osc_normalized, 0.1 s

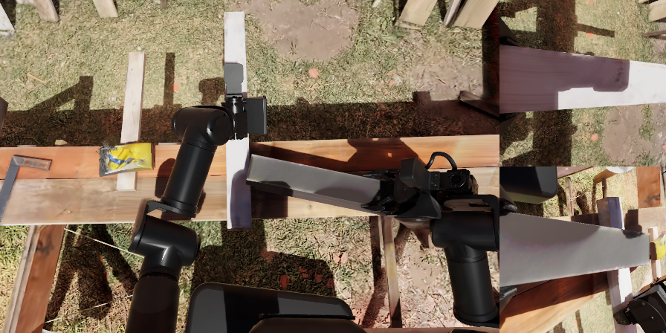R 405 -228 105, 16 74 -65, 98 -22 0, 69. L 676 88 21, 55 1 -83, 1 -100 0, 63. Camera 159 60 1014, 33 -1 -94, -2 -100 0

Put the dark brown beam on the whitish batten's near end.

[0.009, 0.117, 0.008, 0.001, -0.003, 0.068, 0.46, 0.000, 0.000, 0.000, 0.000, 0.000, 0.000, 0.58]
